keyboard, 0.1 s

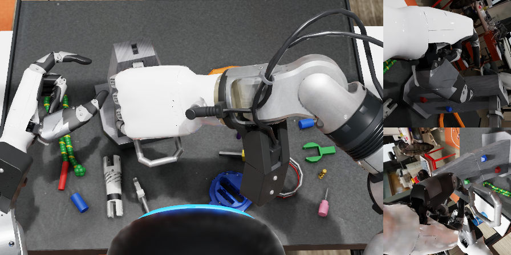R -36 624 312, -16 87 47, -96 -3 -27, 13, tips 5 87 180, -5 117 177, -14 82 116, -32 84 115, -51 89 116. L -114 633 364, 88 -1 48, 47 18 -86, 42, tips -2 -67 185, -12 -128 180, -21 -81 116, -38 -83 114, -56 -87 113. Camera 861, 3 91 42, 100 -3 0

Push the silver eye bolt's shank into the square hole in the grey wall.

R> w1 x13 L> x3 index 0 1 0
